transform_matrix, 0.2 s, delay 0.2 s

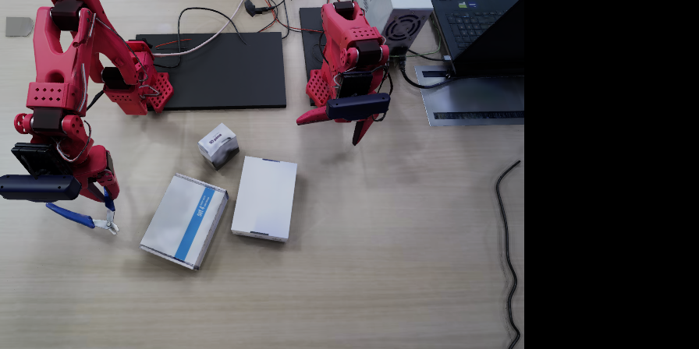R 211 -201 65, 27 -3 -96, 29 -95 11, 12. L 113 194 37, 43 6 -90, -16 99 -1, 115. Camera 347 28 511, -34 2 -94, 3 100 1
right matrix: 0.918 0.289 0.271 0.211 0.309 -0.951 -0.032 -0.201 0.249 0.113 -0.962 0.065; gripper: 0.012
left matrix: -0.889 -0.162 0.429 0.113 -0.152 0.987 0.058 0.194 -0.432 -0.014 -0.902 0.037; gripper: 0.115

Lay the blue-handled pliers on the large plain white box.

right matrix: 0.848 0.453 0.274 0.235 0.467 -0.884 0.015 -0.156 0.249 0.116 -0.961 0.085; gripper: 0.000
left matrix: -0.889 -0.163 0.429 0.113 -0.153 0.987 0.058 0.194 -0.432 -0.014 -0.902 0.037
